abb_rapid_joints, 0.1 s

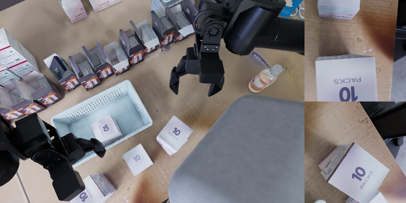R joints -49 -57 47 -130 -4 12 103, 275 -144 270, -32 22 -92, 58 81 -1, 92. L joints -112 66 -125 -118 4 -37 -79, 264 237 222, -31 -2 -95, -7 100 1, 92. Camera 164 72 882, 25 -16 -95, -53 -85 0
T_ROB_R: MoveAbsJ [-49.1,-56.8,47.2,-129.8,-4.2,12.3,103.2], vmax, fine, tool0;
T_ROB_R: g_MoveTo 92.4;
T_ROB_L: MoveAbsJ [-112.3,66.4,-124.6,-117.6,4.4,-37.4,-79.1], vmax, fine, tool0;
T_ROB_L: g_MoveTo 92.2;

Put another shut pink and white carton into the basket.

T_ROB_R: MoveAbsJ [-56.8,-53.5,56.0,-129.7,-4.1,7.7,103.8], vmax, fine, tool0;
T_ROB_L: MoveAbsJ [-114.6,71.8,-124.8,-122.4,3.8,-36.2,-81.3], vmax, fine, tool0;
T_ROB_L: g_MoveTo 92.4;
